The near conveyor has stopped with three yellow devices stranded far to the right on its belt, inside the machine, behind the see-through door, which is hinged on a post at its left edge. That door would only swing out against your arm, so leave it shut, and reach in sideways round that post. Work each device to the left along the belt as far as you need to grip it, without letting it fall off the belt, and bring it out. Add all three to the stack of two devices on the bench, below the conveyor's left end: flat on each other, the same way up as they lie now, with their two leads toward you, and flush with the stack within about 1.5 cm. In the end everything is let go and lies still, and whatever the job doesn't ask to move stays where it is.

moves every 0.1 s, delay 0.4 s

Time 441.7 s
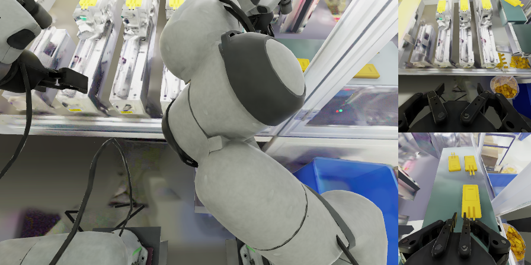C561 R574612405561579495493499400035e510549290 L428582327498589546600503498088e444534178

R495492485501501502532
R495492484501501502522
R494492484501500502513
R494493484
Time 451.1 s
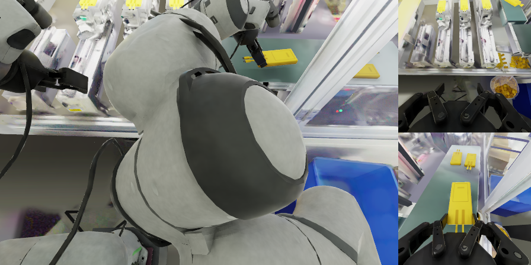C561 R558611388561579509517499401068e499540263 L428582327498589546600503498088e444534178

R472491476502482499490
R476491479502483499490
R475491476502483500490
R474490475503482500490
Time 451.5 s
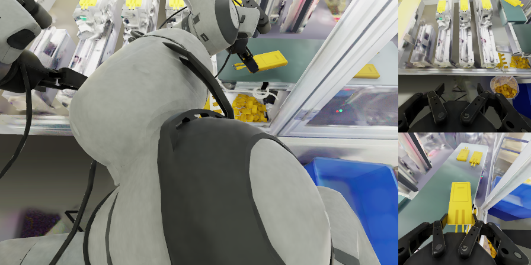C561 R549610381559579518531498405068e498538250 L428582327498589546600503498088e444534178

R478490477503484500490
R476490475503484500490
R474490473503483500490
R477490476503484500490
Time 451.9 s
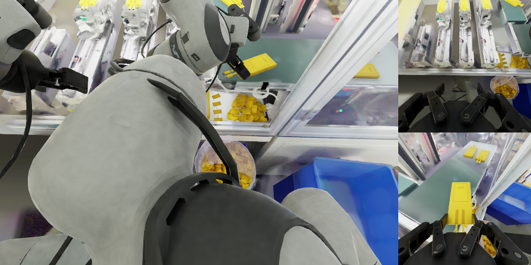C561 R538610372555579527547497412068e499535236 L428582327498589546600503498088e444534178

R476489474503484501490
R475489472503484501490
R478489475503485502490
R475490473504484502490
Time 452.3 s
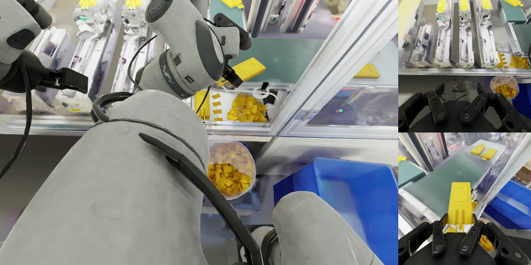C561 R530611365552579533558496418068e502534225 L428582327498589546600503498088e444534178

R474491472504484503490
R474491473504484503490
R475497473504485503490
R476503474504485503490
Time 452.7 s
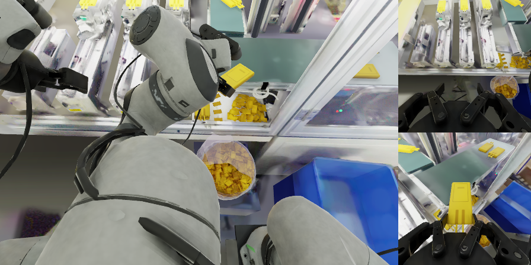C561 R522611355547580539568495427068e508533213 L428582327498589546600503498088e444534178

R477507474504485503490
R485502483504489503490
R490509489504492503490
R493517494504494503490
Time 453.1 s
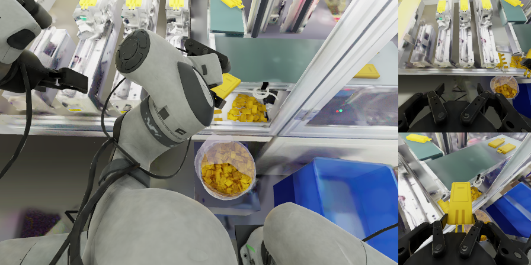C561 R512615345539581543578495438068e514532204 L428582327498589546600503498088e444534178

R493526495504494503490
R495520498503495503490
R497523502503496504490
R499526507503498505490
